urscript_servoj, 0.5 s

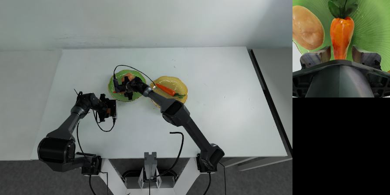R joints 45 146 -128 0 45 -60, 438 142 35, 36 35 -87, -88 -18 -44, 44. L joints -7 80 -46 -17 48 92, 264 218 109, 20 -20 -96, 98 3 20, 54. Camera -138 2 988, 48 1 -88, -2 -100 -2
servoj([0.7891, 2.5546, -2.2322, 0.0022, 0.7792, -1.0423]) # right
rq_move(145) # right
servoj([-0.1136, 1.3968, -0.8090, -0.2926, 0.8326, 1.6051]) # left
rq_move(120) # left

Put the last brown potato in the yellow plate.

servoj([0.7875, 2.4221, -2.0593, 0.0005, 0.7461, -1.0445]) # right
rq_move(141) # right
servoj([-0.1169, 1.4034, -0.8034, -0.2990, 0.8528, 1.5935]) # left
rq_move(224) # left
